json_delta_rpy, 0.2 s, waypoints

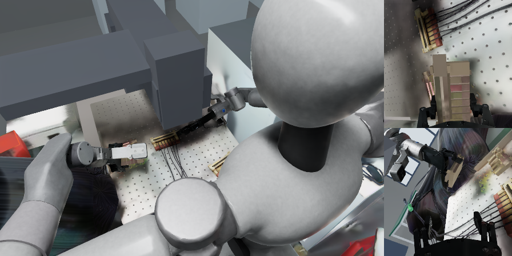R 396 31 103, -15 99 -3, 65 8 -76, 70. L 404 257 93, 34 -47 -81, -81 28 -51, 53. Camera -132 297 816, 56 -32 -76, -49 -87 0

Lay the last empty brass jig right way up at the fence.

{"right": {"rotation": {"roll": -0.1, "pitch": 0.0, "yaw": 0.0}, "grip": 1.00}, "left": {"position": {"x": 20.4, "y": 4.6, "z": -37.9}, "rotation": {"roll": 7.2, "pitch": 12.0, "yaw": 7.8}, "grip": 0.17}}
